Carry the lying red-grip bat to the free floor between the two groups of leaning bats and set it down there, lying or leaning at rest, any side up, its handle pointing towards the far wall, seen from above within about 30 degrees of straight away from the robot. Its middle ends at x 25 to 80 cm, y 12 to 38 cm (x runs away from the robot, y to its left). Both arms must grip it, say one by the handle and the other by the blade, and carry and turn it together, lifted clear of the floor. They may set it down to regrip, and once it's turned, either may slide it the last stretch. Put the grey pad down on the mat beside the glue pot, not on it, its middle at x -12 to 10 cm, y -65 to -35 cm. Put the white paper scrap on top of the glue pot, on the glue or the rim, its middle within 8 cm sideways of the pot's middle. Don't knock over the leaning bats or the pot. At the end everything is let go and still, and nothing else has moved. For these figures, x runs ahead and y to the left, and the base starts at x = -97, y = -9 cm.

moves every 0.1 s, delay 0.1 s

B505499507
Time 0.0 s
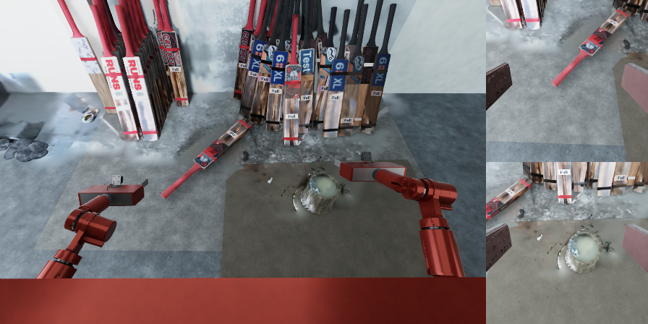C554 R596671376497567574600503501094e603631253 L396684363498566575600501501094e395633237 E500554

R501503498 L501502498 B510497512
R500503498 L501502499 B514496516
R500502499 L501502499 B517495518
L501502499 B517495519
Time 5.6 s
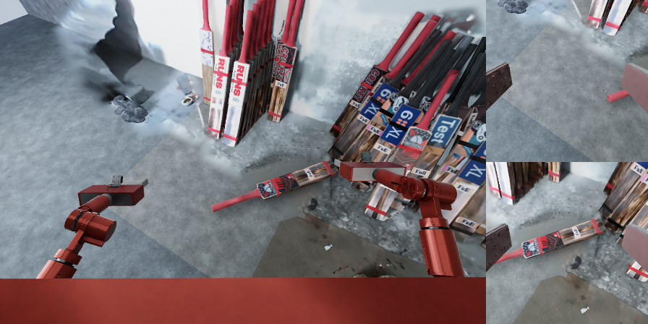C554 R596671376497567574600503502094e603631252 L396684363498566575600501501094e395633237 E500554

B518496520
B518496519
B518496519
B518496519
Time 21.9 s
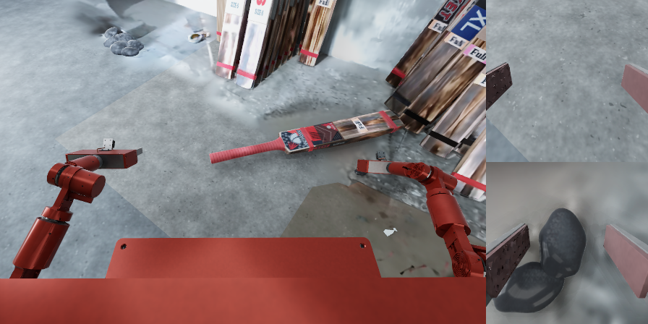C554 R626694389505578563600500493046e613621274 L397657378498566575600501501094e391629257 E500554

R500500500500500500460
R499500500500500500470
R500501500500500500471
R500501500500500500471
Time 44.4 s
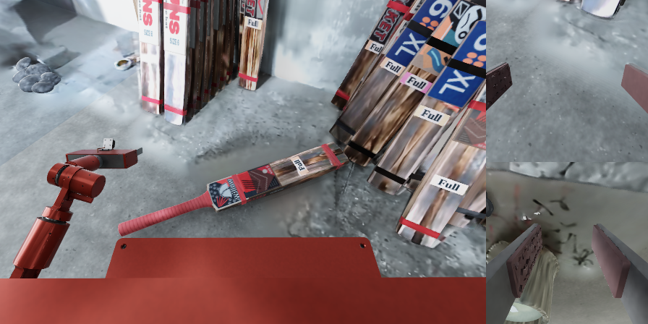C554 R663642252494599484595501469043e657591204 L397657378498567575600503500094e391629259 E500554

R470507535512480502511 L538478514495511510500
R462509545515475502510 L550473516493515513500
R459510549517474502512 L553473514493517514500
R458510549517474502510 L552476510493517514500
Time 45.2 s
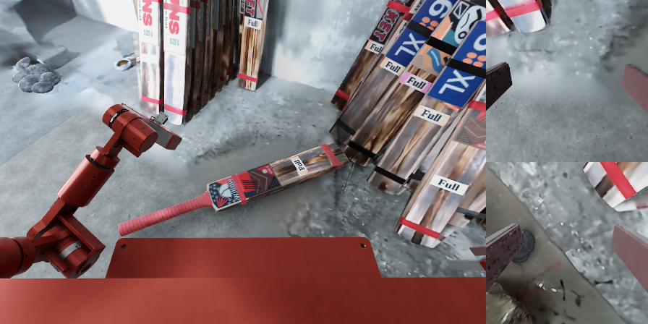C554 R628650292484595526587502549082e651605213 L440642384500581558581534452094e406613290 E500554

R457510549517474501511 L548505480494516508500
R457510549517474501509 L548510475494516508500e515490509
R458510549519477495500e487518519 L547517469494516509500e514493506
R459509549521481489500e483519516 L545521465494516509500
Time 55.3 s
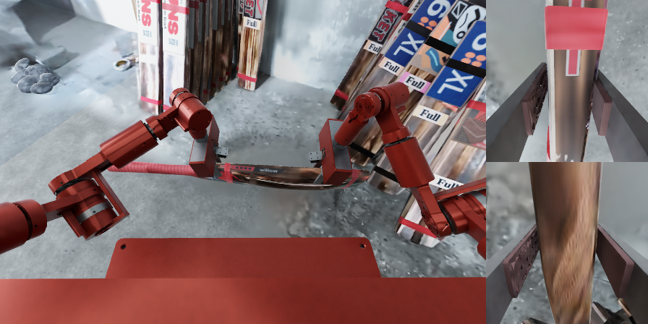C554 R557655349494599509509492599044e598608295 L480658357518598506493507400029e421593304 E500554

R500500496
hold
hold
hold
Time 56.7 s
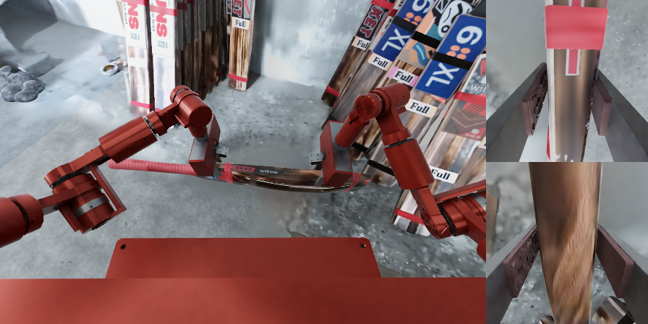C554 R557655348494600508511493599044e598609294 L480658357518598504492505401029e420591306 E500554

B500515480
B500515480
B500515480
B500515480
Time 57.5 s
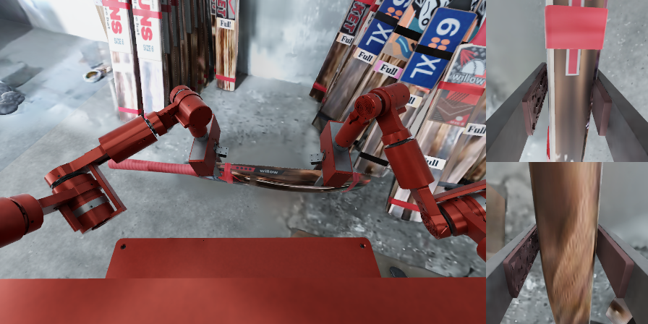C554 R557655348494599508511493599044e598609294 L480658357518598504492505400029e420591306 E500554

B500515480
B499515480
B499515480
B499515480
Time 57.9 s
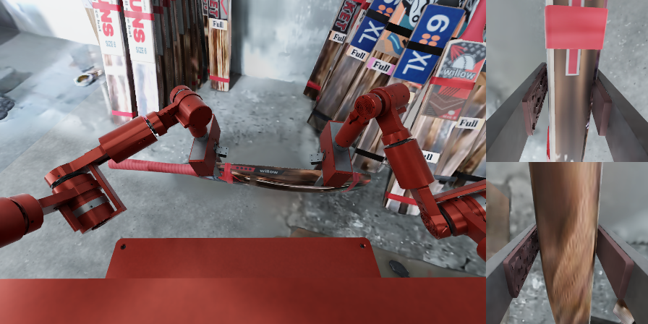C554 R557655348494599508510493599044e598609295 L480658357518598504492505400029e420591306 E500554

B500515480
B500515480
B500515480
B500515480
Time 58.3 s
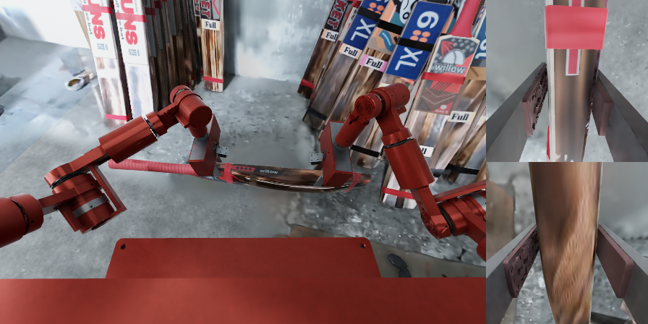C554 R557655348494599508510493599044e598609295 L480658357518598504492505400029e420591306 E500554

B500515480
B500515480
B500515480
B500515481
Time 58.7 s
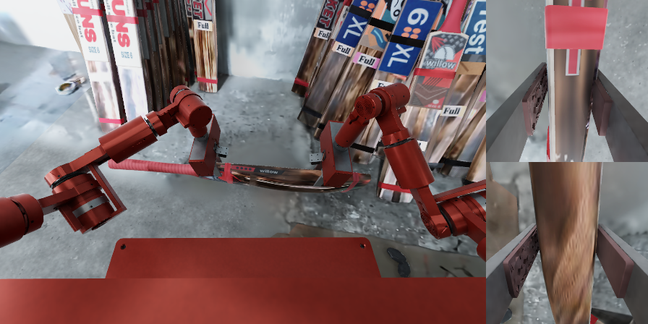C554 R557655348494599508510493599044e598609295 L480658357518598504492505400029e420591306 E500554

B500515480
B499515480
B499515480
B499515480
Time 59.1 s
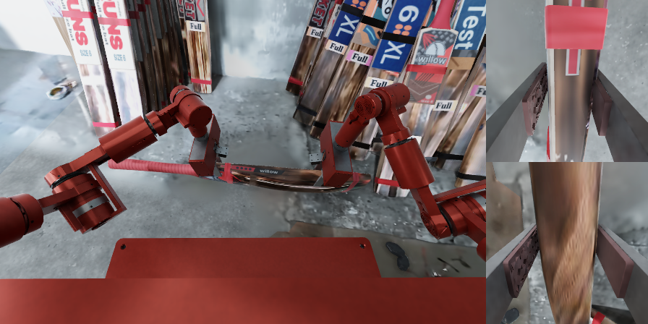C554 R557655348494599508510493599044e598609295 L480658357518598504492505400029e420591306 E500554

B500515480
B500515480
B500515480
B500515480
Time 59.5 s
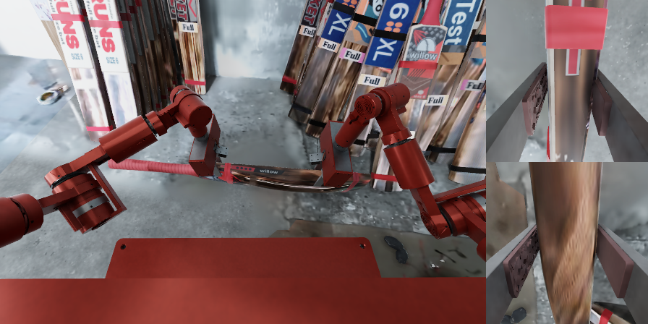C554 R557655348494599508510493599044e598609295 L480658357518598504492505400029e420591306 E500554

B500515480
B499515480
B499515480
B499515480
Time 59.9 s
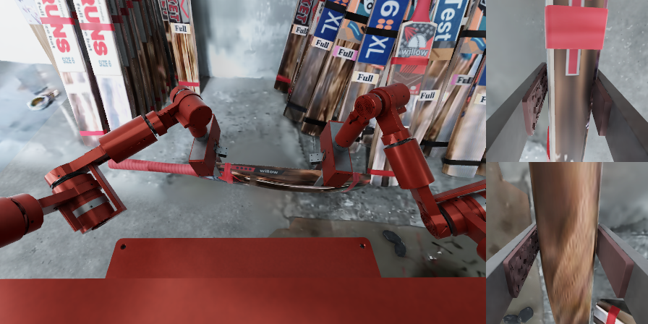C554 R557655348494599508510493599044e598609295 L480658357518598504492505400029e420591306 E500554

B500515480
B500515480
B500515480
B500515480
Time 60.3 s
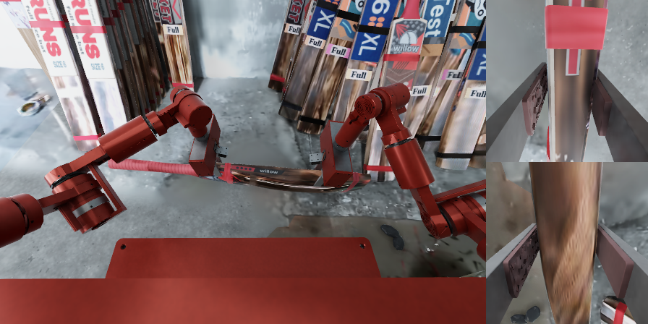C554 R557655348494599508510493599044e598609294 L480658357518598504492505400029e420591306 E500554

B499515480
B499515480
B499515480
B500515480
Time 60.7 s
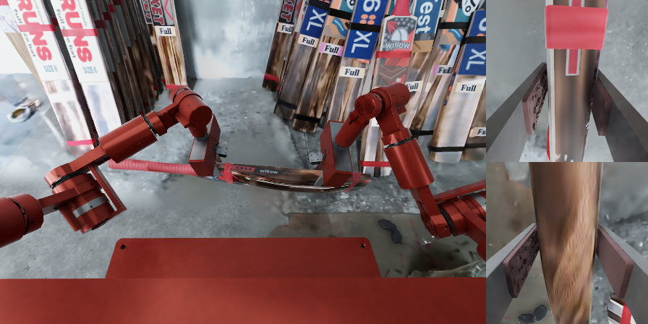C554 R557655348494599508510493599044e598609295 L480658357518598504492505400029e420591306 E500554

B500515480
B500514480
B500514480
B500514480
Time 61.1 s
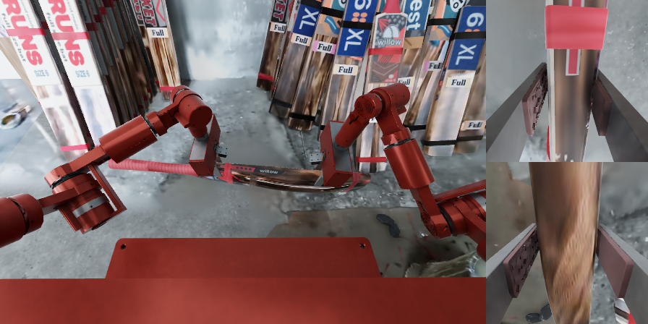C554 R557655348494599508510493599044e598609294 L480658357518598504492505400029e420591306 E500554

B500515480
B500515480
B500515480
B500515480
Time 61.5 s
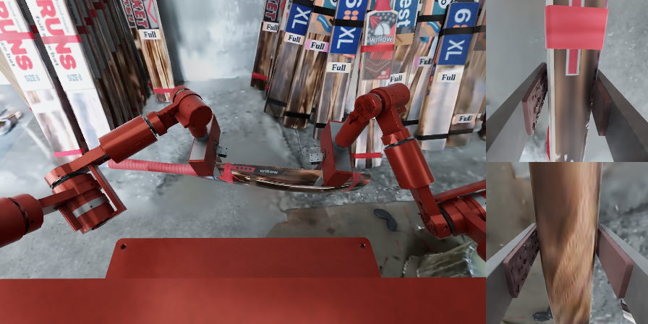C554 R557655348494599508510493599044e598609294 L480658357518598504492505400029e420591306 E500554

B500515480
B501515480
B501515480
B501515480
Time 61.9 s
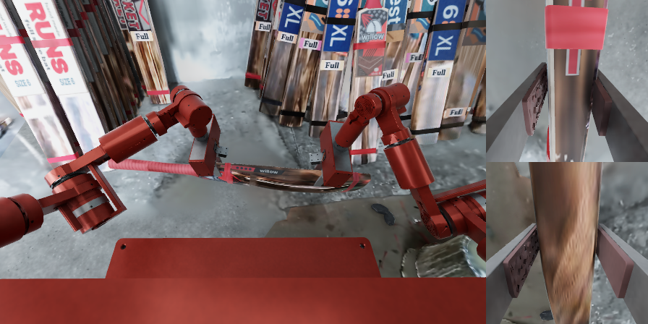C554 R557655348494599508510493599044e598609294 L480658357518598504492505400029e420591306 E500554

B501515480
B501515480
B501515480
B501515480
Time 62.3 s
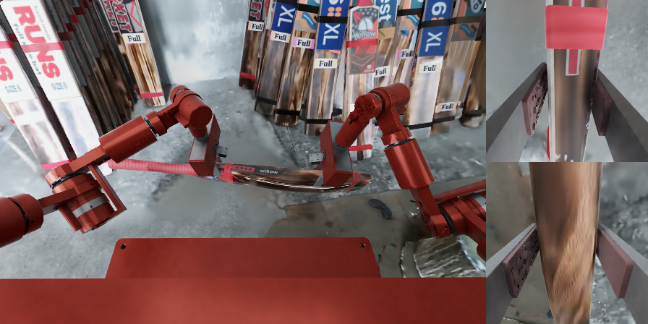C554 R557655348494599508510493599044e598609295 L480658357518598504492505400029e420591306 E500554

B501515480
B501515480
B501515480
B501515480
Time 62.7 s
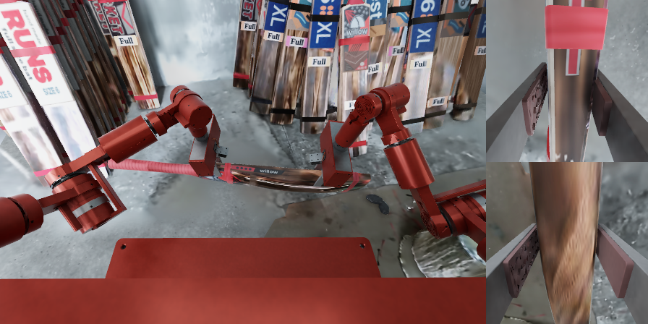C554 R557655348494599508510493599044e598609294 L480658357518598504492505400029e420591306 E500554

B500515480
B500514481
B501514481
B501515480
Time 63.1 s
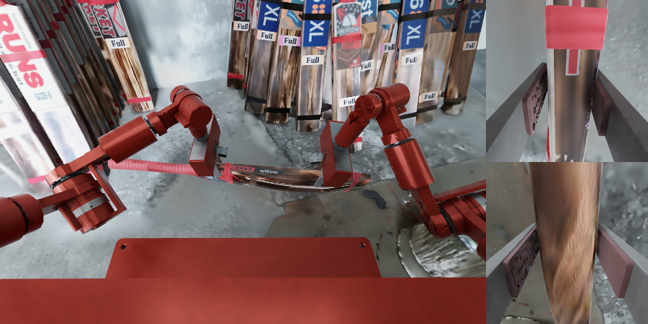C554 R557655348494599508510493599044e598609295 L480658357518598504492505400029e420591306 E500554

B501515480
B501515480
B501515480
B501515480
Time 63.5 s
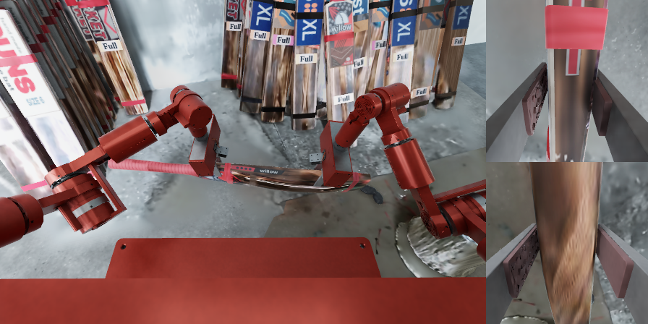C554 R557655348494599508510493599044e598609294 L480658357518598504492505400029e420591306 E500554

B501515480
B500515480
B500515480
B500515480
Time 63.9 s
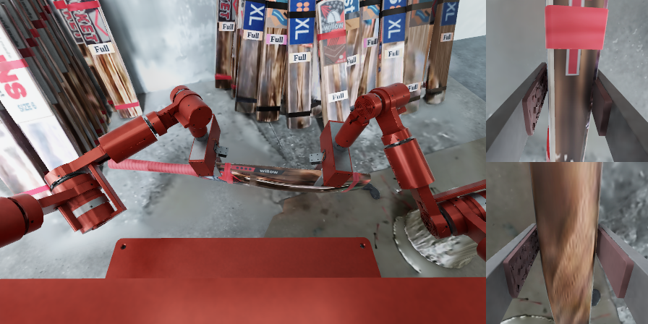C554 R557655348494599508510493599044e598609295 L480658357518598504492505400029e420591306 E500554

B501515480
B501515480
B501515480
B501515480
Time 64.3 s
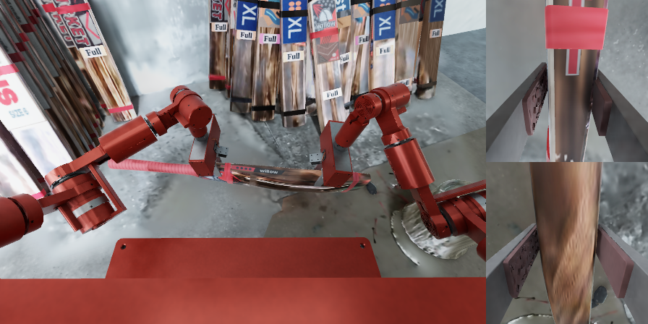C554 R557655348494599508510493599044e598609295 L480658357518598504492505400029e420591306 E500554

B501515480
B501515480
B501515480
B500515480
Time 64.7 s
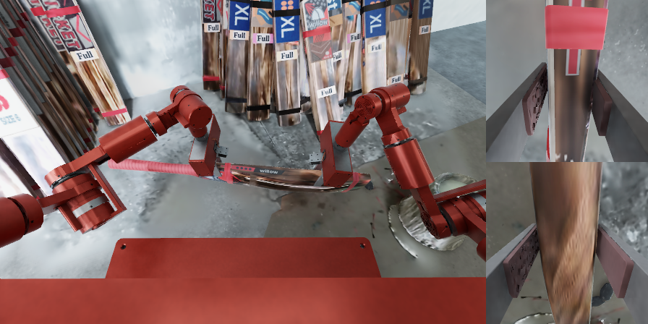C554 R557655348494599508510493599044e598609294 L480658357518598504492505400029e420591306 E500554

B500515480
B500515480
B501515480
B501515480
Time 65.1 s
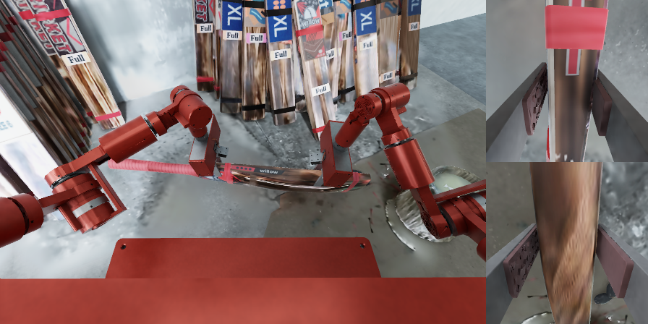C554 R557655348494599508510493599044e598609295 L480658357518598504492505400029e420591306 E500554

B501515480
B501515480
B500515480
B500515480
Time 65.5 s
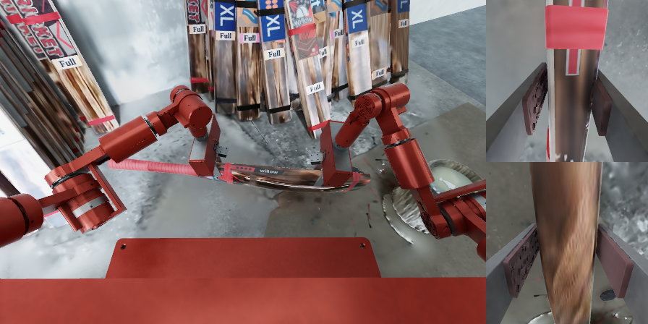C554 R557655348494599508510493599044e598609294 L480658357518598504492505400029e420591306 E500554

B500515480
B501515481
B501515481
B501515480
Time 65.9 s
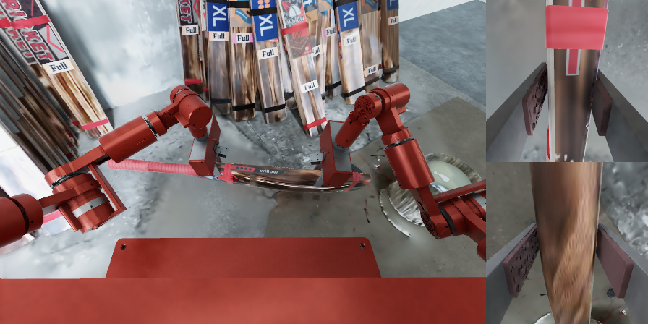C554 R557655348494599508510493599044e598609294 L480658357518598504492505400029e420591306 E500554

B500515480
B500515480
B500515480
B501515480
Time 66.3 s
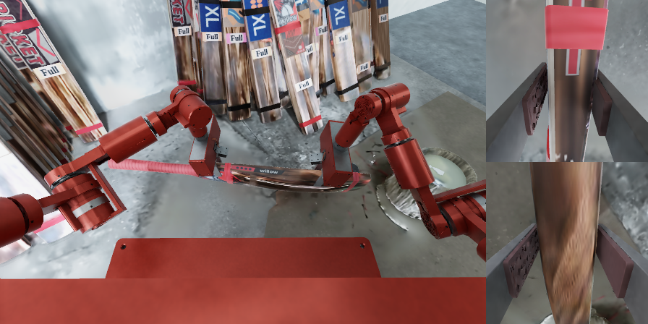C554 R557655348494599508510493599044e598609295 L480658357518598504492505400029e420591306 E500554

B501515480
B501515480
B500515480
B500515480
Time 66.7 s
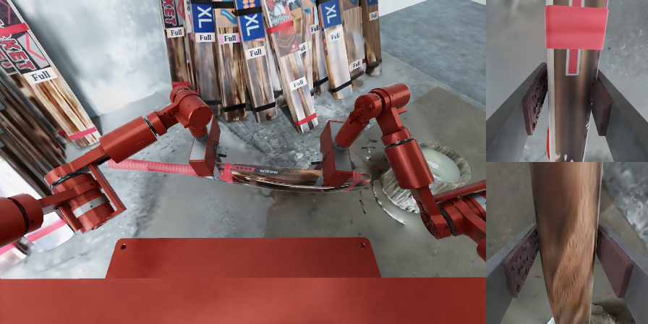C554 R557655348494599508510493599044e598609295 L480658357518598504492505400029e420591306 E500554

B500516480
B500512486
B500507491
hold
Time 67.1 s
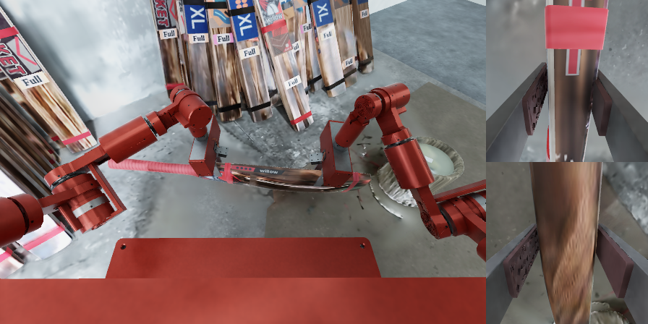C554 R557655348494599508510493599044e598609295 L480658357518598504492505400029e420591306 E500554

hold
hold
hold
hold
